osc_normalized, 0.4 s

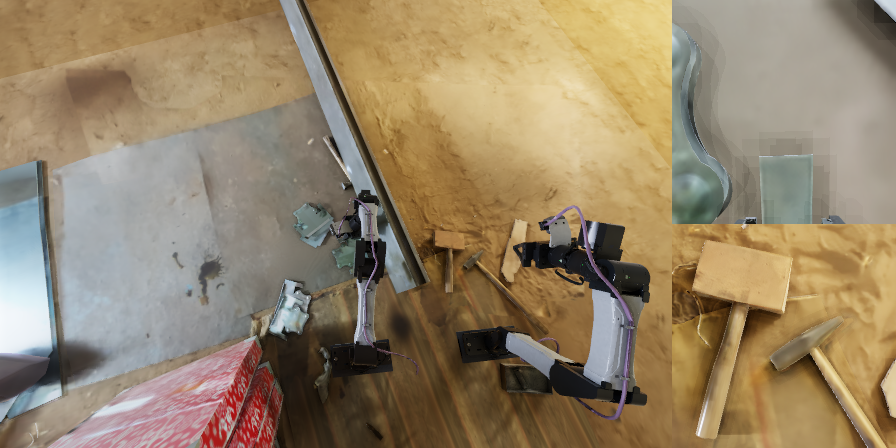R 271 -274 418, 45 0 -89, 0 -100 0, 90. L 453 238 44, -22 48 -85, 96 26 -10, 16. Camera 147 304 1204, 30 -3 -95, -10 -100 0

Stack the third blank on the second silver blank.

[0.000, 0.000, 0.000, 0.000, 0.000, 0.000, -1.00, -0.004, -0.003, -0.002, 0.000, -0.009, -0.003, -0.10]
